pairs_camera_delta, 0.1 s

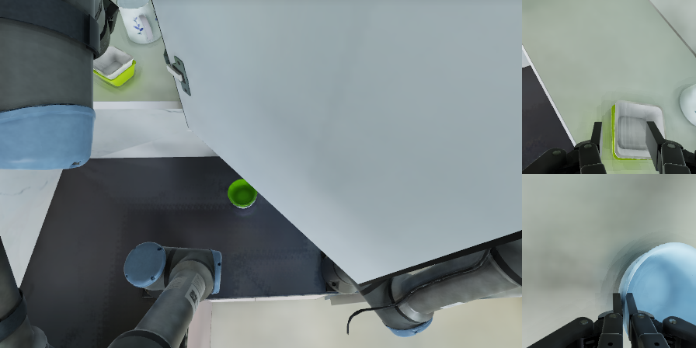R 784 179 992, 34 30 89, 93 -26 -26, 5. L -279 -191 432, -44 -12 89, 51 -85 14, 40. Camera 975, 2 -49 -87

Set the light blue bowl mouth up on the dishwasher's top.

R: position x=+0 y=-1 z=-2 rotation rx=-0.6 ry=+0.1 rz=-0.1 grip=-5 | L: position x=+0 y=+0 z=+0 grip=-1
